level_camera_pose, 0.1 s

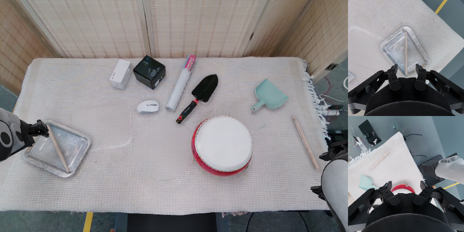R 376 561 64, 1 100 -1, -47 0 -88, 85. L -507 717 205, -5 100 5, -83 -1 -55, 55. Camera 869, -1 93 38, 100 1 0
R594640266501600499453500412085 L373679301495600505417499445055

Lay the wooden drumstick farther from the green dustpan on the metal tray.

done
